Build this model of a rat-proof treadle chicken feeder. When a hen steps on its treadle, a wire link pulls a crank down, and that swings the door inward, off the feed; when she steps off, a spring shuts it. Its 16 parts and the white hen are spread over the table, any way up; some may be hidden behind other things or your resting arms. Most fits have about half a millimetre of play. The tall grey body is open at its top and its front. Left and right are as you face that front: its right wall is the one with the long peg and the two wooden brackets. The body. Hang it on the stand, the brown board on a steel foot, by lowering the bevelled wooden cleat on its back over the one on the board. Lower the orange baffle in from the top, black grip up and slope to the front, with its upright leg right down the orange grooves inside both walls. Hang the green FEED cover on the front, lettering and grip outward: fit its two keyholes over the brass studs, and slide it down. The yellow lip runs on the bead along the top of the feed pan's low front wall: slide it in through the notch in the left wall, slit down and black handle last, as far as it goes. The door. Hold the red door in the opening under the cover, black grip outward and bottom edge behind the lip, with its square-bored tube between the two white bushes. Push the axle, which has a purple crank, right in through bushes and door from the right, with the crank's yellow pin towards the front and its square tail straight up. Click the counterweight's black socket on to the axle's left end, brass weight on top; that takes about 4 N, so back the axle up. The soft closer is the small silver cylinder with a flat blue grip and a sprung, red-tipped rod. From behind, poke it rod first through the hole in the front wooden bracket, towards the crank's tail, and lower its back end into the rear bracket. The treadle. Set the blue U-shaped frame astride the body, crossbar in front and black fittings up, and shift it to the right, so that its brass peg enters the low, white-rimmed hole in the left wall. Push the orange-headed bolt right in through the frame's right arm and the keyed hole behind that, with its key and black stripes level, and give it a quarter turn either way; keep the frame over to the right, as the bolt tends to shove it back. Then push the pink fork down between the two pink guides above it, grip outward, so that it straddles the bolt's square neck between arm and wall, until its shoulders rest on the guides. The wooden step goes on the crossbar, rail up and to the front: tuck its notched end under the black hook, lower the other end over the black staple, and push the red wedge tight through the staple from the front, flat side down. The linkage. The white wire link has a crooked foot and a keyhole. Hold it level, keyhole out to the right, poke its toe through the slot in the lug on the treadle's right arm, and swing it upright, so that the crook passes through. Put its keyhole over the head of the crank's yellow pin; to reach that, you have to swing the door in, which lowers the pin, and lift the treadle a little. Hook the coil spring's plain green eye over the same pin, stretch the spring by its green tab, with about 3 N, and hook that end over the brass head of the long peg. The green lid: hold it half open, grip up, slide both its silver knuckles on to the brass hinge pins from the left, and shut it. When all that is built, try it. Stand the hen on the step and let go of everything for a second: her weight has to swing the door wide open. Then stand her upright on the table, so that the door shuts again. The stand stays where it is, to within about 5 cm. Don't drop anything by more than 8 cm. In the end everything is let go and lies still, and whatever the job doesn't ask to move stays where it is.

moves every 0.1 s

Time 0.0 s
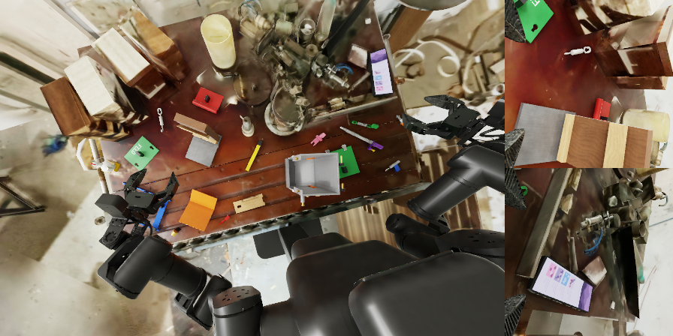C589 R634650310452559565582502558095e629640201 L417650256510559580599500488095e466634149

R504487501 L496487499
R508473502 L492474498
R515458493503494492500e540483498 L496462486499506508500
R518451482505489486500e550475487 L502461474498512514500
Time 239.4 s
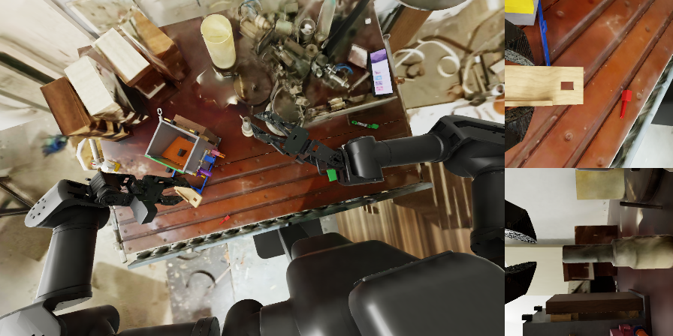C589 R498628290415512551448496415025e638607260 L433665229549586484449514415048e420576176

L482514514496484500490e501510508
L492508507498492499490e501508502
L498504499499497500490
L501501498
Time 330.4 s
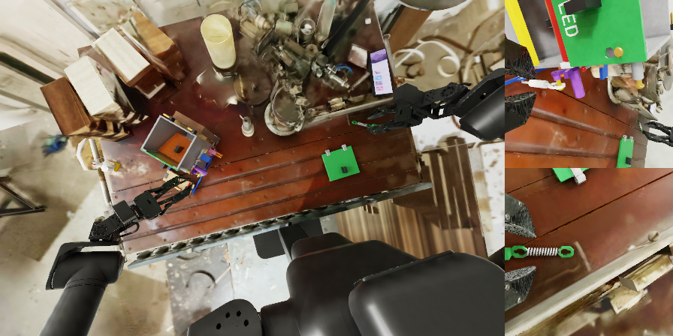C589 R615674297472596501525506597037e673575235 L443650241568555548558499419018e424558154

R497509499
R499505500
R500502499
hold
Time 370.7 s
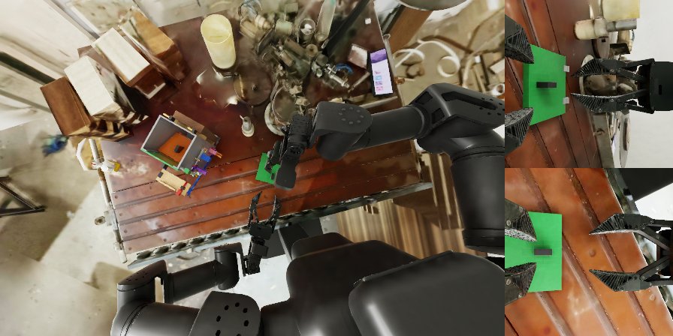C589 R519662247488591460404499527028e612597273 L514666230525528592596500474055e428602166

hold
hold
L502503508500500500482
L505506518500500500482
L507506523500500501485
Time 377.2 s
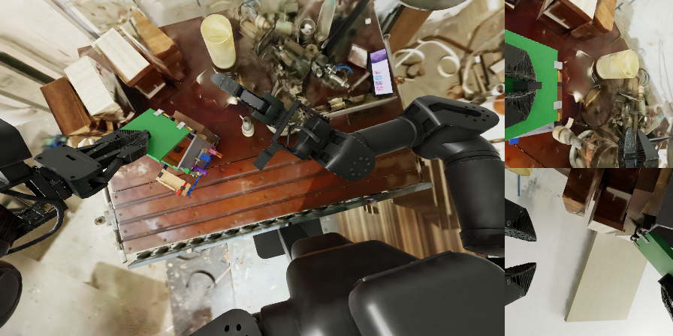C589 R476596305416504554481404478028e613603271 L434601272533574558587500450010e425551154

hold
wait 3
L501500500
L502500499
L502500499
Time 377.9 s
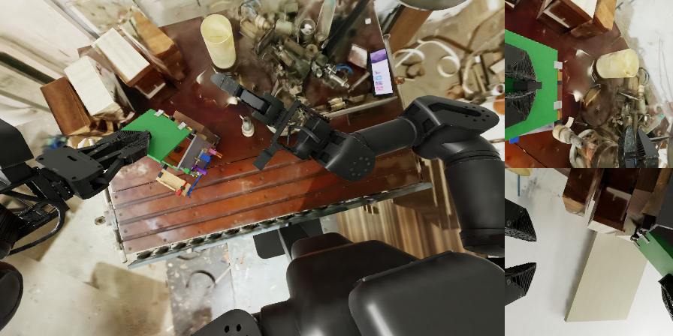C589 R476596305416504554481404478028e613603271 L435601272533574558587500450010e426551154

L502500499
L502500498
L502500498
L502500499
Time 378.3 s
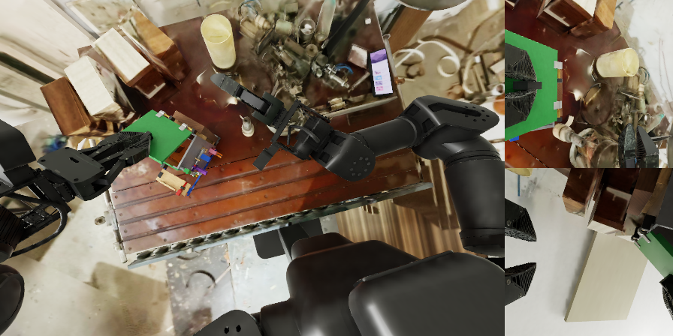C589 R476596305416504554481404478028e613603271 L436601271533574558587500450010e426550153

L503500499
L503500498
L503500498
L503500498
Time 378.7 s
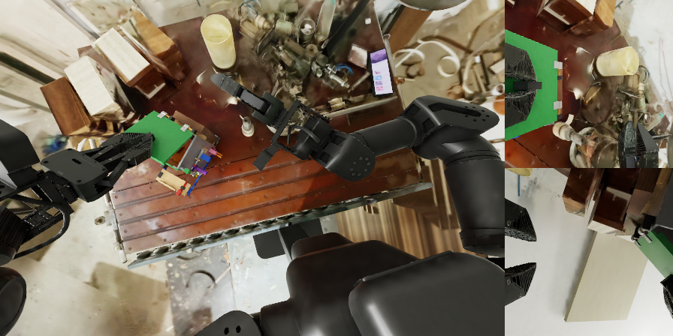C589 R476596305416504554481404478028e613603271 L437601271533574558587500450010e426550153

L504500498
L503500498
L503500498
L504500498
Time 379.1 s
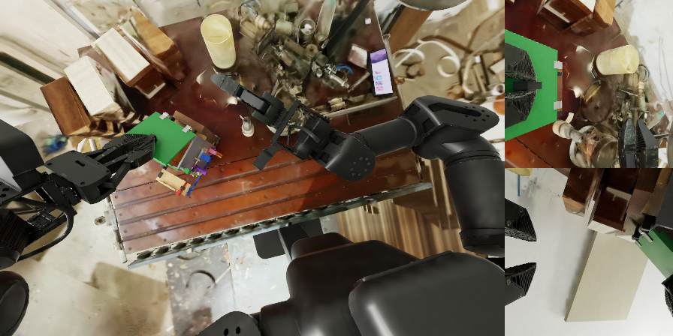C589 R476596305416504554481404478028e613603271 L438601270533574558587500450010e427549152

L503500498
L502500498
L502500499
L502500499
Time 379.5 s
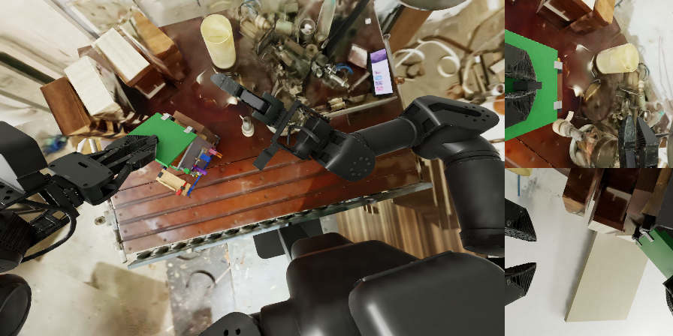C589 R476596305416504554481404478028e613603271 L439601269533574558587500450010e428549150

hold
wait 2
L499504497506500496491
L497509494512500492491
L495512492514499491491
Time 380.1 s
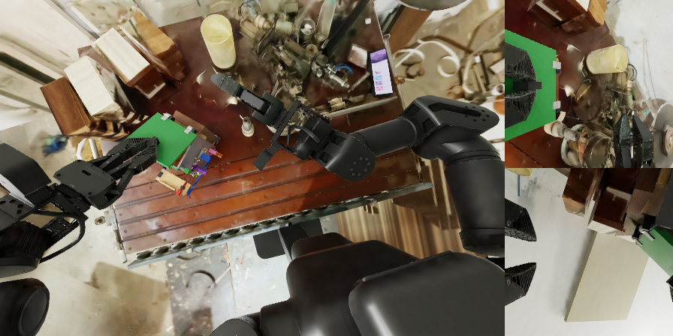C589 R476596305416504554481404478028e613603271 L439602268538565566587500450010e430549144

L496513492514499491491
L496514493514500491491
L496515493514500491491
L497515494513499491491
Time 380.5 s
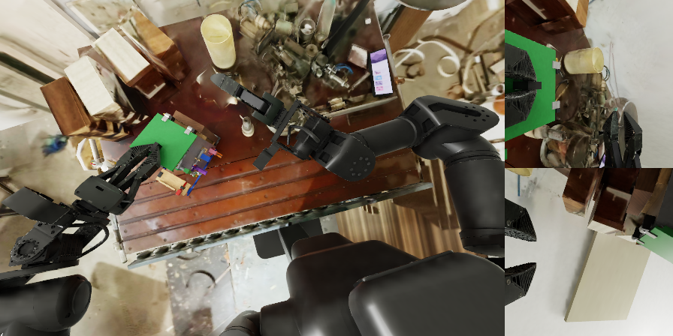C589 R476596305416504554481404478028e613603271 L437607266545544578587501450010e433552137

L498515495513499491491
L498513496510500493491
L498510497506500495491
L499508498505500497491
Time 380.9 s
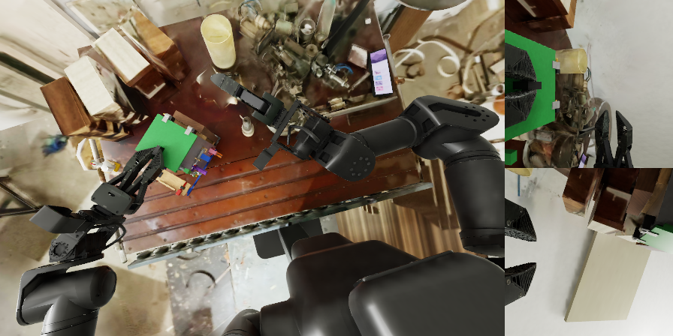C589 R476596305416504554481404478028e613603271 L437610265547528583587500451010e432557137

L499508498505500497491
L499506499
L499504499
L500503499
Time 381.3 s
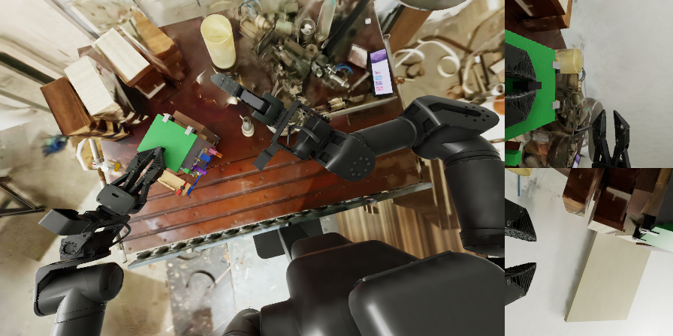C589 R476596305416504554481404478028e613603271 L437612265548524585587500451010e432559137

L500503499
L500503499
L500503499
L500503499
L499503499
L499503499
L500503499
L500502499
L500502499
L500502499
L500502499
L500502499
L500502500
L500502500
L500502500499500500520
L500502500499500500520
L500499500500500500517
L500497501501501500507
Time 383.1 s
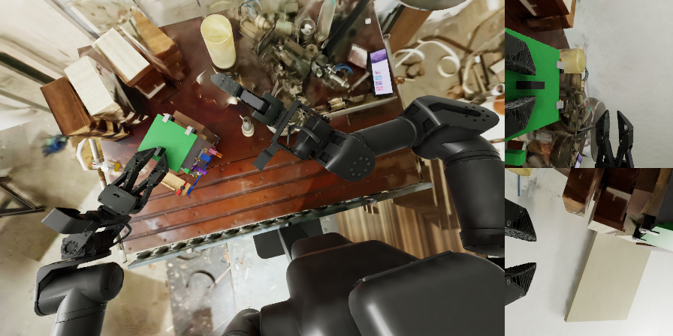C589 R476596305416504554481404478028e613603271 L437613264548525584587499451027e431559137

L500497501
L500497502
L501497501
L500497501
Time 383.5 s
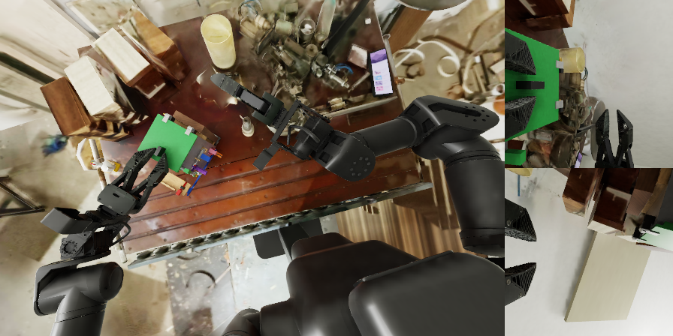C589 R476596305416504554481404478028e613603271 L437613264548525584587499450028e431559138

L500498501
L500498501
L500498501
L500498501
L500498501
L501498501
L501498501
L500498501
L500498501
L500498501
L500498501
L500498501
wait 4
L496497492500500500540
L492495485500500500540
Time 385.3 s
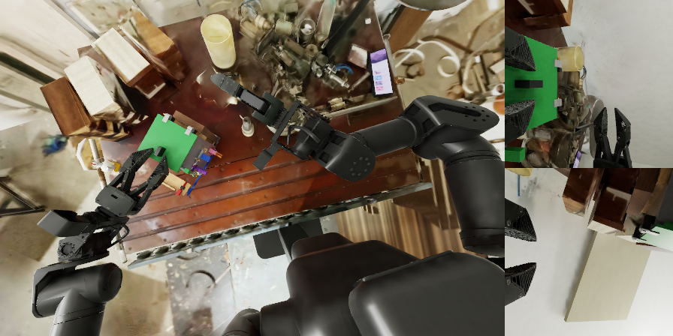C589 R476596305416504554481404478028e613603271 L436611263549524584586500449046e432558137

L481497479499495501540
L474501477497492502523
L466513488493484502512
L461523501490476503500
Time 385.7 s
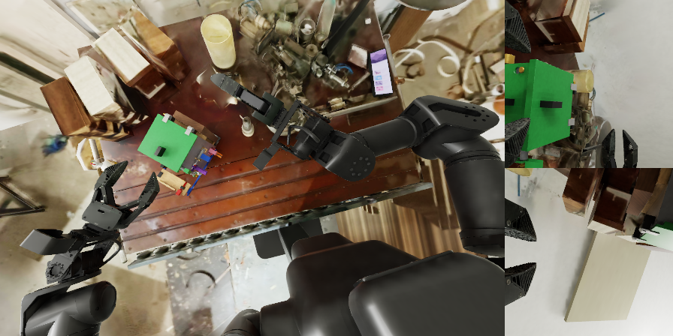C589 R476596305416504554481404478028e613603271 L423614257532531589594500466077e437554131

L459526502490474502500
L455526498491473500500
L451529495491473497500
L450530494490474496500
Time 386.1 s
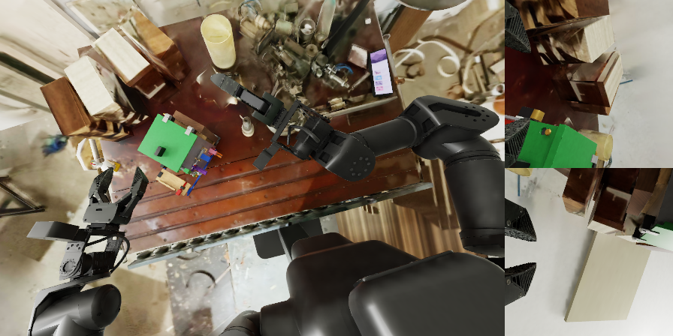C589 R476596305416504554481404478028e613603271 L403625256496543590600496507078e437552131

L450532495490475495500
L450533497490475494500
L452536497489475492500e483506524
L455535499489476492500e482509528
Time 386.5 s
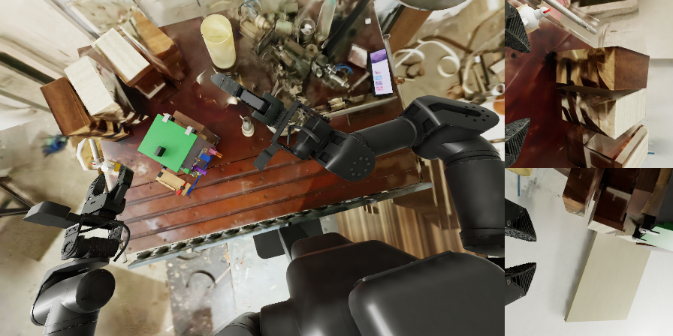C589 R476596305416504554481404478028e613603271 L382639254469558576589489545078e432555139

L457535499488476492500
L460533500488477492500
L464529501487478492500
L466527500486478492500
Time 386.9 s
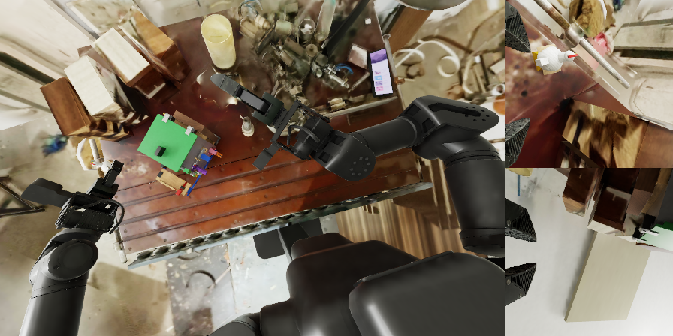C589 R476596305416504554481404478028e613603271 L366653253456575549566491574078e424563152

L471519501488479493500
L475515500488481493500
L482508500491486495500
L487502501494490497500
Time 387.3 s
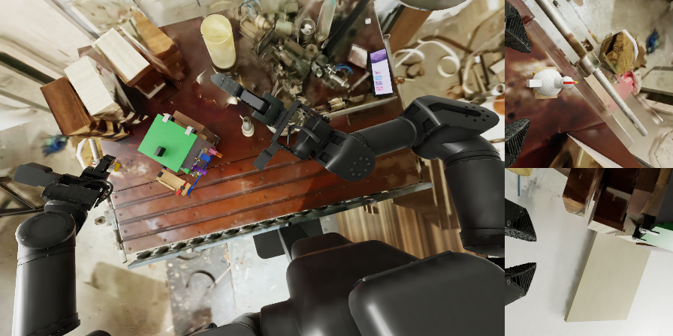C589 R476596305416504554481404478028e613603271 L357659251454585525546499589078e421571165

L493500500497495499500
L498498502
hold
hold
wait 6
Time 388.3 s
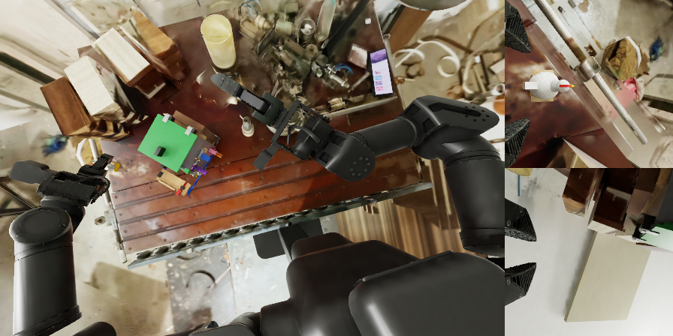C589 R476596305416504554481404478028e613603271 L356659252454586522543500590078e420573168

L495509502
L491517505499501499500
L490522504
L490521504
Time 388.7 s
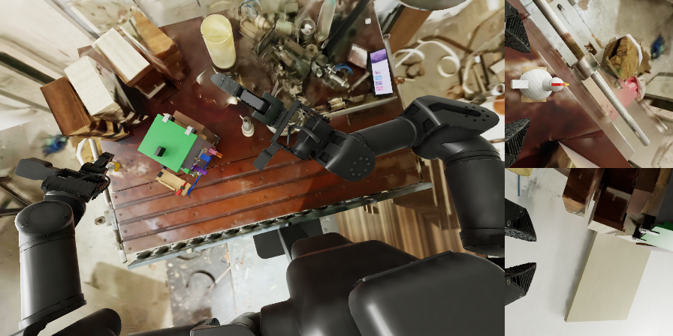C589 R476596305416504554481404478028e613603271 L353664254454586523544500590078e420576172

L492518502
L494517501
L496513500
L498510500
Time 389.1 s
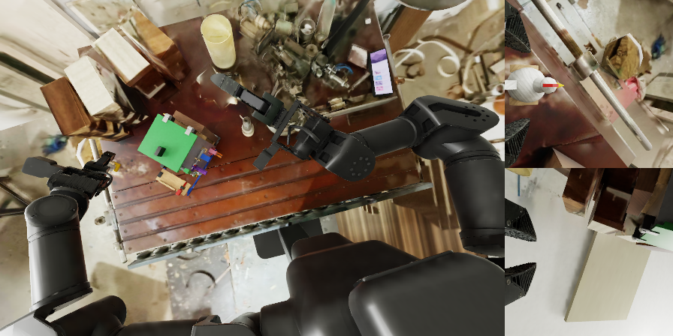C589 R476596305416504554481404478028e613603271 L350669255454586523544500590078e420579176

L499507499
L500505498
L501503498
L501503499
L501503499
L501503499
L501503498
L501503498
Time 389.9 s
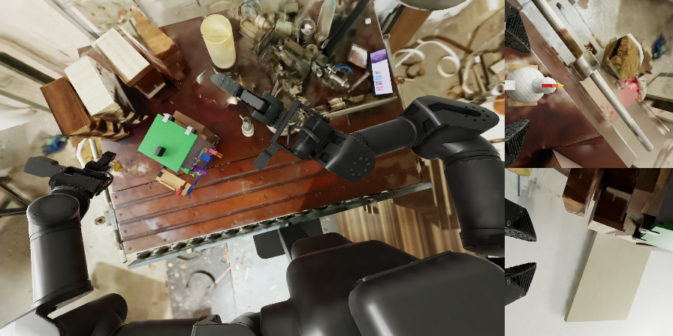C589 R476596305416504554481404478028e613603271 L350670255454586522544500590078e420579177

L501502499
hold
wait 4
L500501500500500500460
L500501500500500500460
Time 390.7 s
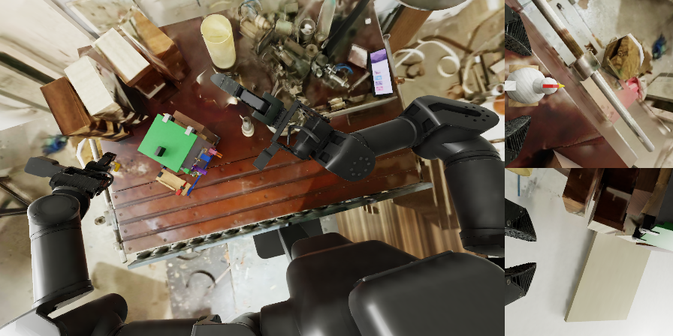C589 R476596305416504554481404478028e613603271 L350670255454586522544500590063e420579177

L500501500500500500460
L500501500500500500460
L500500500500500500460
L500500500500500500460
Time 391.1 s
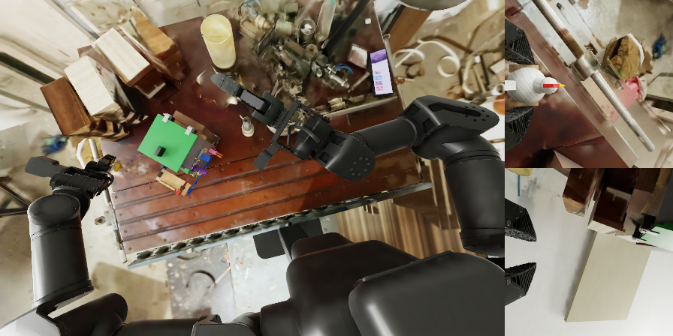C589 R476596305416504554481404478028e613603271 L350670255455586522544500590048e420579177

L500500499500500500460
L500500499
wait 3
L500492500
L500483500
L501475502500505500490
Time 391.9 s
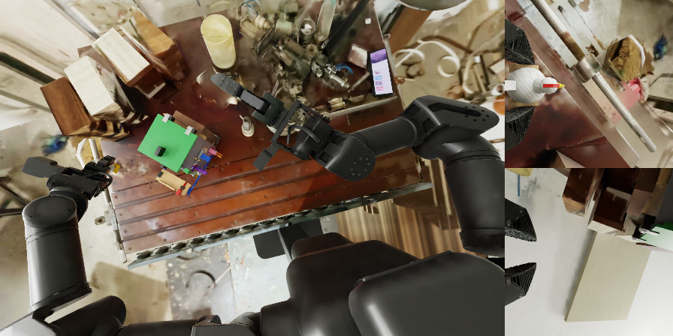C589 R476596305416504554481404478028e613603271 L351668254455587522546501589048e420578175

L502471504501511500490
L511472503500519500490
L520474502499525500490
L532475500499528499490
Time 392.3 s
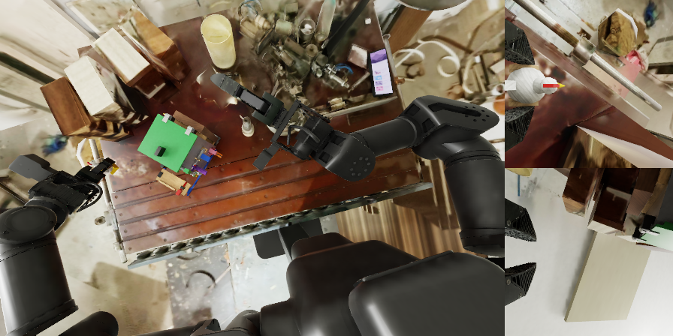C589 R476596305416504554481404478028e613603271 L358660253465588532571503571048e420573170

L538473498499528499490
L544474496498527500490
L549475496498526500490
L553477495499526499490
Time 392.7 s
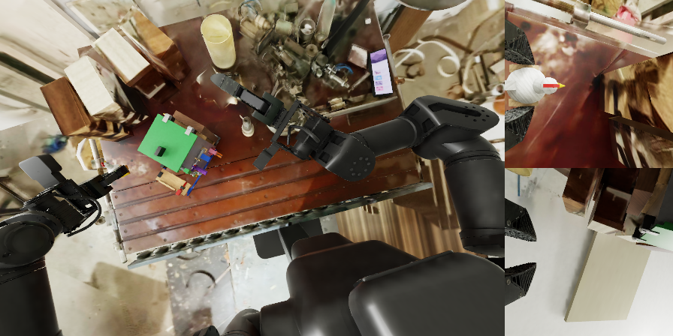C589 R476596305416504554481404478028e613603271 L377651251481590539593503538048e422566160

L554479493499526500490
L555482491498527500490
L558485491498528500490e509476480
L556490490498528500490e509476483
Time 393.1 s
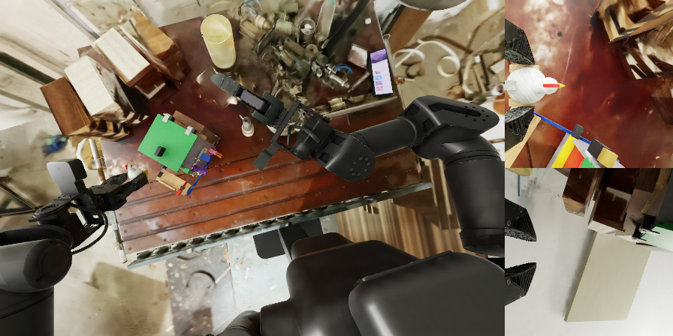C589 R476596305416504554481404478028e613603271 L401645247498591541600502498048e425559151

L554496487497528500490
L548501490497528499490
L542503494498528500490
L529506497498522500490
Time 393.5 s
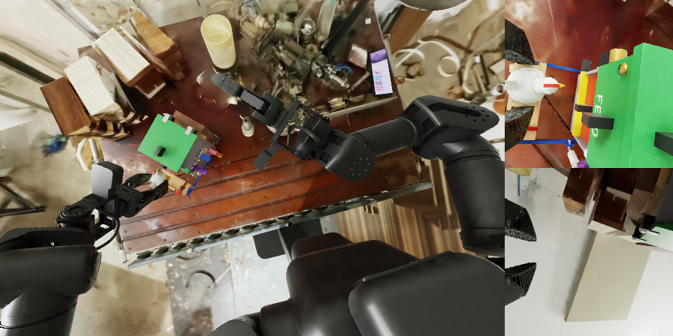C589 R476596305416504554481404478028e613603271 L419646243514593534591501460048e427555148

L519507498498516499490
L507503501500508500490
L503500502
L499499502
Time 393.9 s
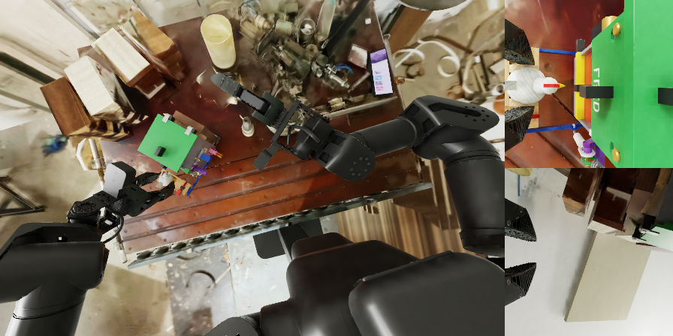C589 R476596305416504554481404478028e613603271 L423648243519593531587500450048e427554149

L498499502
L498498502
L498498502
L498498502
L498498502
L498498502
L498498502
L499498502
L499499501
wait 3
L499508500
